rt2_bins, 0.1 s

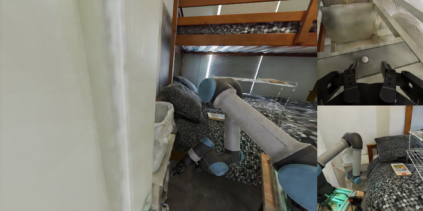R 524 40 -199, 47 46 -75, -41 87 27, 43. Camera 260 558 456, 59 -73 -34, -77 -63 4

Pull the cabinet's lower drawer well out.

0 129 128 125 129 133 128 125
